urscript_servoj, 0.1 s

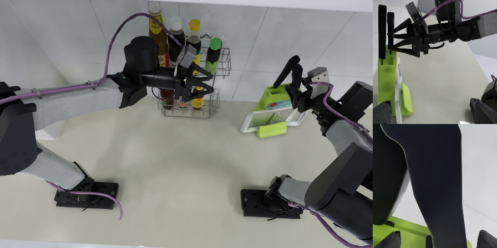R joints -33 70 36 9 -52 -36, 347 -378 237, 90 36 -25, 42 -87 27, 53. L joints -39 89 59 24 53 -9, 252 -66 327, -3 -100 -6, -97 2 22, 57. Camera -110 -12 716, 51 0 -86, 4 -100 3
servoj([-0.5764, 1.2196, 0.6326, 0.1614, -0.9131, -0.6238]) # right
rq_move(104) # right
servoj([-0.6733, 1.5536, 1.0371, 0.4255, 0.9263, -0.1554]) # left
rq_move(93) # left

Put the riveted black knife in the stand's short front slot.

servoj([-0.6977, 1.0785, 0.6205, 0.0056, -0.9963, -0.6950]) # right
rq_move(82) # right
rq_move(90) # left
